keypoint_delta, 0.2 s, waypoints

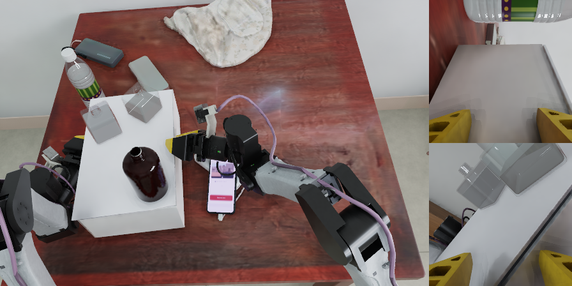R -141 700 432, -96 10 28, 26 74 63, 55. L -383 768 468, 27 9 96, -1 -100 10, 53. Camera 847, -6 86 52, 100 6 0

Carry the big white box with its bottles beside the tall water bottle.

R484508488502488487490473494 L512523495523501493525509488
